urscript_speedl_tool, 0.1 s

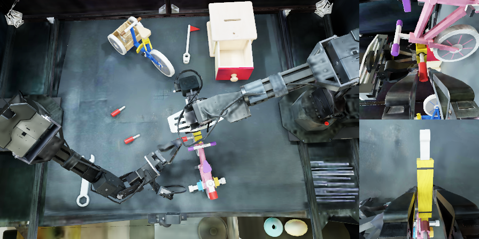R 37 802 240, -4 98 19, 97 -1 25, 21. L -7 808 188, 81 -2 59, 0 100 3, 13. Camera 914, -1 95 30, 100 1 0

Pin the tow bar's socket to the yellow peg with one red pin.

speedl(in_tool([0.000, 0.000, 0.000, 0.00, 0.00, 0.00]), a=5) # right
rq_move(255) # right
speedl(in_tool([0.003, 0.006, 0.024, 0.00, 0.00, 0.00]), a=5) # left
rq_move(255) # left
